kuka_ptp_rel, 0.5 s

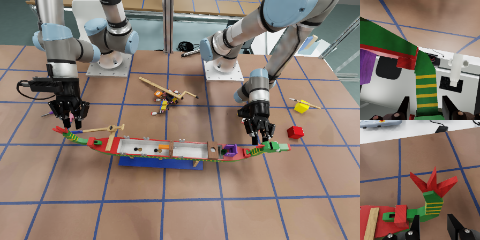R joints 74 -88 139 -186 -78 -6, 552 -339 190, 70 0 -71, -7 -100 -7, 37. L joints -62 -130 -137 71 54 176, 609 371 168, 96 -13 -23, 8 97 -22, 43. Camera 816 17 706, -50 7 -86, 2 100 6

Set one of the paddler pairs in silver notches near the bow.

R: GRIP(36.6)
L: PTP_REL {A1 0.58, A2 0.29, A3 -0.99, A4 0.58, A5 -0.55, A6 0.19}
